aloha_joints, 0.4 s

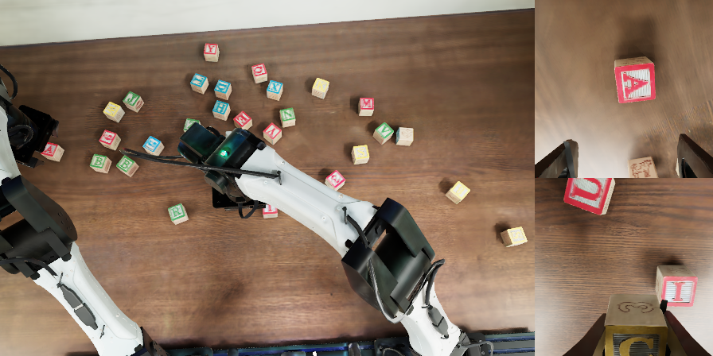R joints 48 124 108 -70 4 47, 302 71 92, 9 0 -100, 3 -100 0, 29. L joints 27 138 128 -74 -1 -39, 437 485 82, 8 6 -100, 92 -38 5, 60. Camera 47 15 902, 34 2 -94, -5 -100 -4
[0.475, 2.409, 2.242, -1.298, -0.018, -0.677, 0.59, 0.845, 2.170, 1.880, -1.223, 0.072, 0.829, 0.29]

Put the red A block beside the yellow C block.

[0.490, 2.459, 2.315, -1.308, -0.012, -0.716, 0.58, 0.875, 2.195, 1.894, -1.219, 0.088, 0.859, 0.00]
